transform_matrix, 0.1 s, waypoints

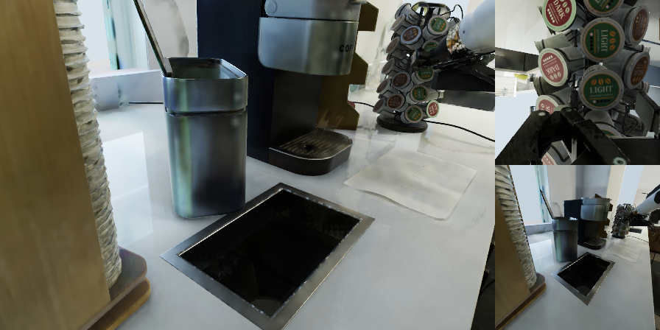R 414 -547 188, 33 -83 -44, 93 37 -1, 62. Camera 427 454 297, 41 -81 -42, -89 -46 4
matrix: -0.172 0.927 0.332 0.414 0.408 0.374 -0.833 -0.547 -0.897 -0.008 -0.442 0.188; gripper: 0.062

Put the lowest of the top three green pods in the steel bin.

matrix: -0.181 0.921 0.345 0.417 0.415 0.390 -0.822 -0.564 -0.891 -0.005 -0.453 0.178
